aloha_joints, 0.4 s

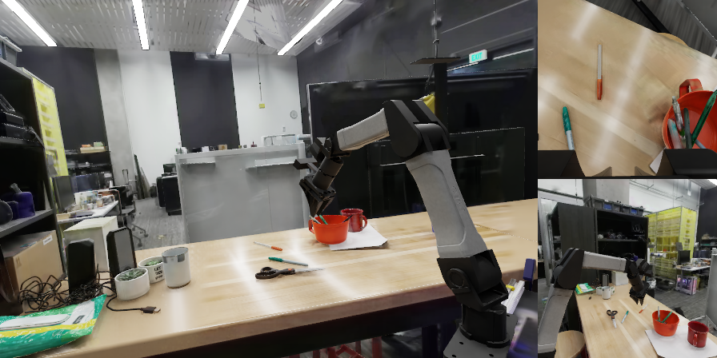R joints -17 111 99 -42 -12 -13, 462 -117 140, 61 3 -79, 1 -100 -3, 25. Camera -109 558 359, 76 -64 -11, -65 -76 -8
[-0.301, 1.939, 1.724, -0.724, -0.207, -0.228, 0.33]

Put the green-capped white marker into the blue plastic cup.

[-0.176, 1.978, 1.640, -0.757, -0.169, -0.302, 0.32]
